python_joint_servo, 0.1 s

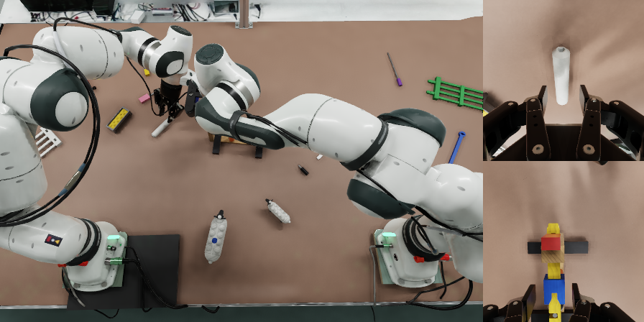R joints 78 45 -28 -76 20 116 -36, 389 94 155, 1 -2 -100, 99 -10 1, 46. L joints -19 37 -10 -102 14 108 5, 470 323 52, -38 32 -87, -65 -76 1, 44. Camera -85 30 1055, 34 0 -94, -1 -100 0
right.servo_j([1.361, 0.781, -0.496, -1.331, 0.354, 2.018, -0.628])
right.gripper.move(0.046)
left.servo_j([-0.324, 0.638, -0.173, -1.780, 0.237, 1.887, 0.089])
left.gripper.move(0.044)

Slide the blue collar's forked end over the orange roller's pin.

right.servo_j([1.360, 0.774, -0.489, -1.355, 0.370, 2.058, -0.638])
